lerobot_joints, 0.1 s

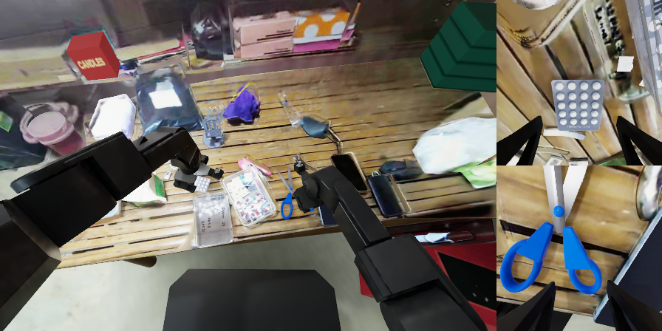R joints -10 10 19 -70 -11 10 76, 471 -173 32, 0 1 -100, 42 -91 -1, 54. L joints 42 -17 -61 42 -23 -63 -15, 553 196 27, -1 0 -100, -96 27 0, 79. Torso joints 122. Base. Camera 219 21 700, 51 0 -86, 1 -100 1
{"right_j1.pos": -10.1, "right_j2.pos": 10.1, "right_j3.pos": 19.3, "right_j4.pos": -70.4, "right_j5.pos": -11.2, "right_j6.pos": 10.1, "right_j7.pos": 76.5, "right_grip.pos": 54, "left_j1.pos": 41.9, "left_j2.pos": -16.6, "left_j3.pos": -61.4, "left_j4.pos": 42.3, "left_j5.pos": -22.9, "left_j6.pos": -63.2, "left_j7.pos": -15.2, "left_grip.pos": 79, "t1.pos": 122.1, "forward.pos": 0.0, "left.pos": 0.0, "turn_left.pos": 0.0}

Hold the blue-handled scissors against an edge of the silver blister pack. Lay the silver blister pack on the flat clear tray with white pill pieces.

{"right_j1.pos": -10.4, "right_j2.pos": 10.3, "right_j3.pos": 19.7, "right_j4.pos": -69.1, "right_j5.pos": -11.2, "right_j6.pos": 10.3, "right_j7.pos": 75.3, "right_grip.pos": 55, "left_j1.pos": 42.1, "left_j2.pos": -16.0, "left_j3.pos": -62.1, "left_j4.pos": 41.0, "left_j5.pos": -23.6, "left_j6.pos": -62.3, "left_j7.pos": -13.8, "left_grip.pos": 79, "t1.pos": 122.1, "forward.pos": 0.0, "left.pos": 0.0, "turn_left.pos": 0.0}
